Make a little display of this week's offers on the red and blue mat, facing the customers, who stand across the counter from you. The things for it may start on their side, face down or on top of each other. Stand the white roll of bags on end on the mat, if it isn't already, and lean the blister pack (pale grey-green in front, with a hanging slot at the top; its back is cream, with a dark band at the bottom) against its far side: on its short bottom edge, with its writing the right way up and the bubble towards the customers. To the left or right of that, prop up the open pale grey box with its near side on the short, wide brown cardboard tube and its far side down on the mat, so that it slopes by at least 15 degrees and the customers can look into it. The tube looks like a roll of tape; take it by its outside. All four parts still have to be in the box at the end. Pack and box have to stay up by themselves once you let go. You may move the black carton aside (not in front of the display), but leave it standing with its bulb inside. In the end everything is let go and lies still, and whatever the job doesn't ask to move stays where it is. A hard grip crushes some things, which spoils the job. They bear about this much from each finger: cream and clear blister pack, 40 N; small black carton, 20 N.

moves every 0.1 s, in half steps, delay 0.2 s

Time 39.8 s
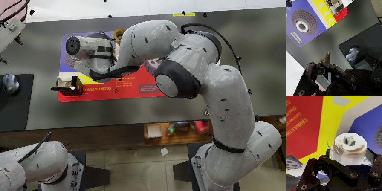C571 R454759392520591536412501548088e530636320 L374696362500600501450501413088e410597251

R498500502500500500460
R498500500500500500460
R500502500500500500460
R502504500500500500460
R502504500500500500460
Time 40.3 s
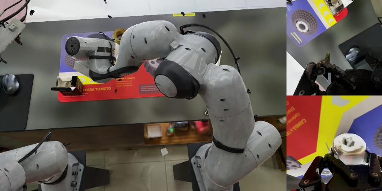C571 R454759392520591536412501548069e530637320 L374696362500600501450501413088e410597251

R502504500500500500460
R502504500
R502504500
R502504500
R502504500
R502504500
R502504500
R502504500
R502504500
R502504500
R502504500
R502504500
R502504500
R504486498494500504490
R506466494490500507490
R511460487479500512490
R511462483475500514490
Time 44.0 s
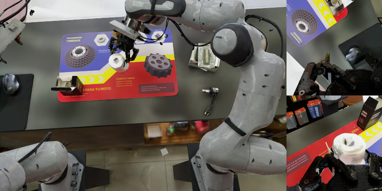C571 R468740373458559432415500552069e572648341 L374696362500600501450501413088e410597251

R503498490483500509490
R500502494492498507490
R496504498
R498504498496500502490
R500508498
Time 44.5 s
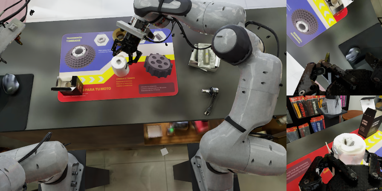C571 R470741370452543423415500553069e575656344 L374696362500600501450501413088e410597251

R500504498
R500494498
R498488500
R498490498
R498492498
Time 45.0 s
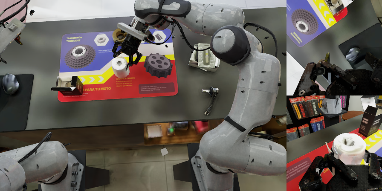C571 R470743370452542423415500553069e575658345 L374696362500600501450501413088e410597251

R498492498
R500494500
R500496500
hold
hold
hold
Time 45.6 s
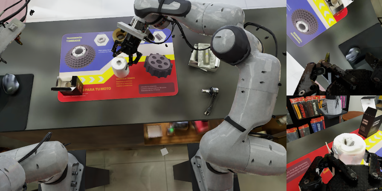C571 R470742370452542423415500553069e575658345 L374696362500600501450501413088e410597251

R500504498498498500490
R498510498
R498514500
R498518502
R500516502
R500514502
R500520502
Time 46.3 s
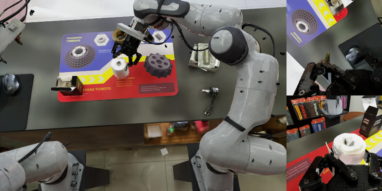C571 R470744369452541422415501552069e574659345 L374696362500600501450501413088e410597251

R498526502
R500500500500500500490
hold
hold
hold
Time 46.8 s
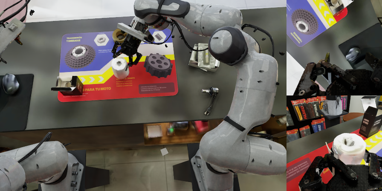C571 R470744369452540422415501552069e574660345 L374696362500600501450501413088e410597251

R500504502
hold
hold
hold
R500502500500500500519
R500502502500500500519
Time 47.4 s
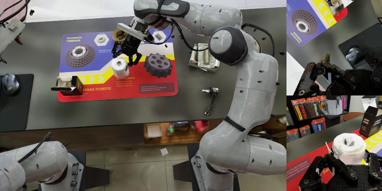C571 R470744370452540422415501552069e574660345 L374696362500600501450501413088e410597251

R500502502500500500519
R500500500500500500513
R502500498500500500505
hold
hold
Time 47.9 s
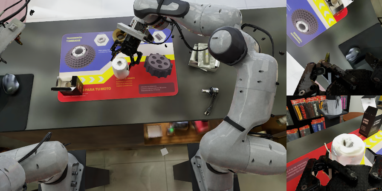C571 R470744370452540422415501552088e574660345 L374696362500600501450501413088e410597251

hold
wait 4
R514488523
R525476544
R544468553
R548470546500496500500
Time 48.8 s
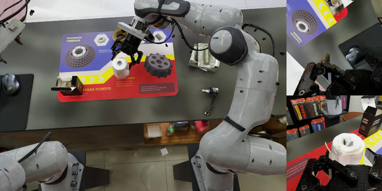C571 R472741374452540422415500553088e574660345 L374696362500600501450501413088e410597251

R530486526
R538488521502494498462
R552492518502494498462
R554488520502494498465
R559490515502494498474
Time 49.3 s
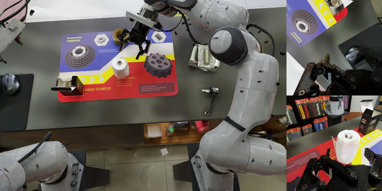C571 R482737381454541421414500550081e575660345 L374696362500600501450501413088e410597251

R559500506506490498483
R567498507506490498492
R573496506504492498500
R572500502504490498500
R572504500506490498500
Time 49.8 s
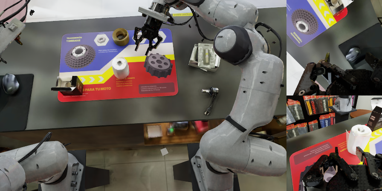C571 R498735384460545420411499545050e579657344 L374696362500600501450501413088e410597251

R542500501504494498500
R544500501504494498500
R556504500504490498500
R576502502504490498500
R548498502
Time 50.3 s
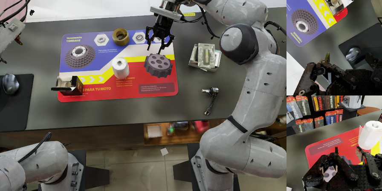C571 R514735385467549419407499537050e583654343 L374696362500600501450501413088e410597251

R544502501504494500500
R552504500506490498500
R575500504506490496500
R548496502502494498500
R544504501502494500500
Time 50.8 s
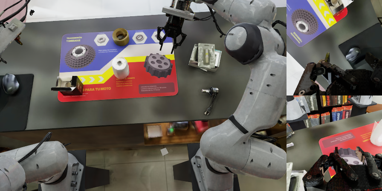C571 R530735386473552419405499531050e586651342 L374696362500600501450501413088e410597251

R554504500504490498500
R579502504506490498500
R548496502504494498500
R542502501502494498500
R554504500504490498500
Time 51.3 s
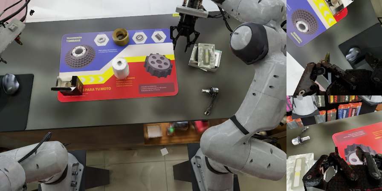C571 R543735387477555419404498526050e589648340 L374696362500600501450501413088e410597251

R579502504506490498500
R550496502
R542500501502494498500
R552504502504490498500
R571502505504490498500
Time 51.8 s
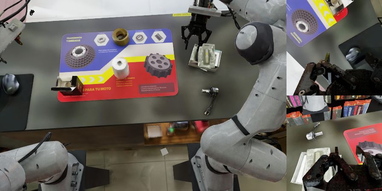C571 R556735387483558420402499520050e593646338 L374696362500600501450501413088e410597251

R548496502502494498500
R534500501502494498500
R530502502504494498500
R536500503
R530500502502496498500
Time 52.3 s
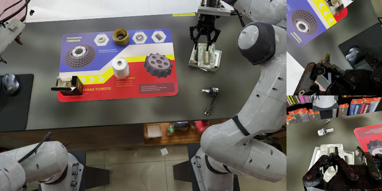C571 R569735388489560421401500513050e594645337 L374696362500600501450501413088e410597251

R522502500
R516502501
R518500501502498500500
R520500502
R516500501502496498500
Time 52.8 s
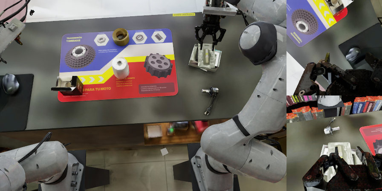C571 R575735388491561421401500512050e595644337 L374696362500600501450501413088e410597251

R514500501
R508500499
R504500502
hold
hold
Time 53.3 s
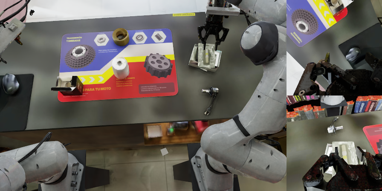C571 R577735388492562422401500510050e596643336 L374696362500600501450501413088e410597251

hold
R502506498
R500512496
R500516494
R500516496
R500514496
R500514496
R500514494
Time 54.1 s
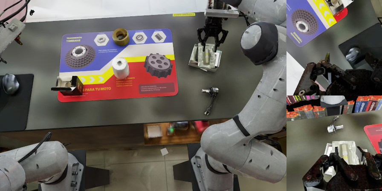C571 R577738387492562422400500510050e596644336 L374696362500600501450501413088e410597251

R500514494
R500514494
R500516496
R502516498
R502516500
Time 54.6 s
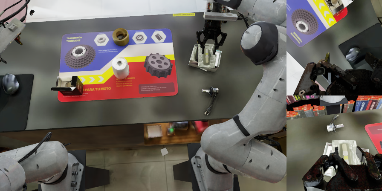C571 R577742385492562422400500510050e596644337 L374696362500600501450501413088e410597251

R500516500
R500516500
R500516500
R502510502
R500504502
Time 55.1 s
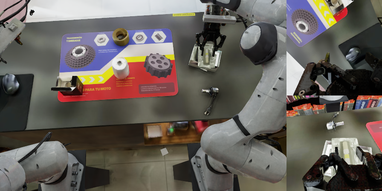C571 R577745385492562422401500510050e596645337 L374696362500600501450501413088e410597251

hold
hold
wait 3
R500500500500500498460
R500500500500500498460
R500500500500500498460
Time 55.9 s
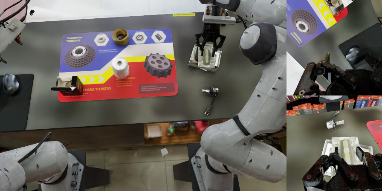C571 R577746385493562422400501510047e596646337 L374696362500600501450501413088e410597251

R500500500500500500462
R502500500500500500471
R500500500500500500480
R500500500500500500481
R500500500500500500481
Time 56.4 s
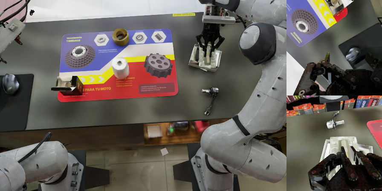C571 R577746385493562422400501510020e596644337 L374696362500600501450501413088e410597251

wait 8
R496480500506500500490
R494462500512500499490
R486458499524500498490
R482470495530500498490
R479490494536500497490
R478490496538500497490
R478488498540502497490
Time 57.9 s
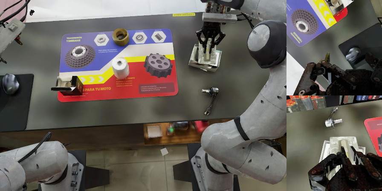C571 R574738387495577436400501509020e594629326 L374696362500600501450501413088e410597251

R478488496538502497490
R478492496538500497490
R476492498536498499490
R470490498532492502490
R470490498528486504490
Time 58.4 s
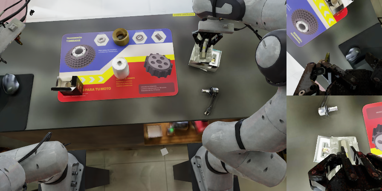C571 R568735388497594467400501509020e589611309 L374696362500600501450501413088e410597251

R464494499525480506490
R462494499521474506490
R458494499515470509490
R456494501513468509490
R456494501513466511490
